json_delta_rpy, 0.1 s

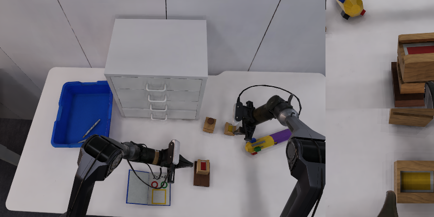R 410 -259 73, 7 40 -91, 98 -18 0, 57. L 247 -57 68, -7 -91 -40, -100 8 0, 0. Camera 1 7 1014, 46 4 -89, 2 -100 -4

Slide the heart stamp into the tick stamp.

{"right": {"position": {"x": 0.2, "y": 2.8, "z": -7.1}, "rotation": {"roll": 0.0, "pitch": -0.1, "yaw": -0.4}, "grip": 0.70}, "left": {"grip": 0.40}}
